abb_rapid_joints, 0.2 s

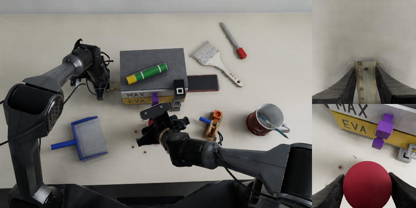R joints 65 95 -43 -50 28 84, 217 -27 97, 51 21 -83, 39 -92 1, 65. L joints -18 131 -85 -6 50 -105, 400 160 13, 2 -6 -100, 100 2 2, 30. Camera -3 -2 848, 36 -3 -93, -3 -100 2
T_ROB_R: MoveAbsJ [64.9,94.6,-43.5,-50.3,28.4,84.1], vmax, fine, tool0;
T_ROB_R: g_MoveTo 64.9;
T_ROB_L: MoveAbsJ [-18.0,130.5,-85.3,-6.4,50.3,-104.9], vmax, fine, tool0;
T_ROB_L: g_MoveTo 30.0;

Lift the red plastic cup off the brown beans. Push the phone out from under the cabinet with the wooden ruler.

T_ROB_R: g_MoveTo 62.6;
T_ROB_L: MoveAbsJ [-18.0,130.8,-86.7,-6.8,51.8,-105.2], vmax, fine, tool0;
T_ROB_L: g_MoveTo 28.2;
